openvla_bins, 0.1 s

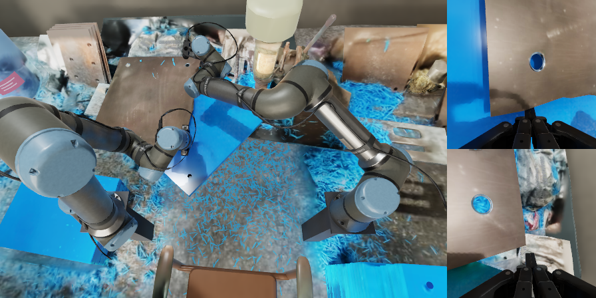R -100 -482 1322, -4 -23 97, 15 -96 -22, 1. L -153 -36 1108, 4 -1 100, 4 -100 -2, 1. Camera 1005, -2 -45 -89

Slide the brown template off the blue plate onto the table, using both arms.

128 129 129 128 128 128 0 128 128 128 128 128 128 0
